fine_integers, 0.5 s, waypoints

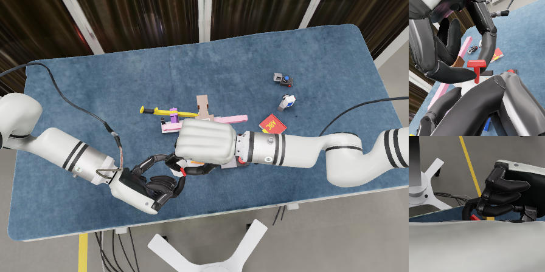R 277 39 233, -47 51 -72, 31 86 41, 4, tips -14 100 100, -34 108 130, -30 86 77, -42 86 60, -61 81 54. L 289 46 212, 53 -76 -36, -80 -31 -51, 35, tips 11 91 115, 33 121 142, 31 83 84, 45 84 67, 61 81 58. Camera 147 10 760, 35 -5 -93, -14 -99 0
27714,3860,23270,-2439,-24728,-6730,441,-1427,10006,9973,-3364,10826,12989,-3013,8633,7743,-4211,8560,5999,-6101,8058,5387,28872,4627,21151,17399,-16982,16336,3520,1090,9134,11529,3340,12105,14178,3078,8319,8373,4454,8391,6748,6088,8077,5770

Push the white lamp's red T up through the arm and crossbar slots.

27623,3905,23162,-2563,-24678,-6828,1900,-1543,9917,10276,-3421,11181,13150,-3013,8633,7742,-4205,8564,5988,-6100,8058,5386,28844,4677,21158,17401,-16979,16339,0,1090,9134,11529,3340,12105,14178,3077,8319,8373,4454,8391,6747,6088,8077,5769
